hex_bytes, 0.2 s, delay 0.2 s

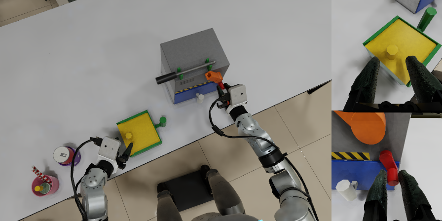R 191 767 318, -32 31 90, 94 -1 34, 16. L -136 767 125, 28 63 72, 93 0 -36, 37. Camera 869, 0 96 29, 100 0 0

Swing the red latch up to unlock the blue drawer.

87A81D7D4800800800FFF800800800800800800823
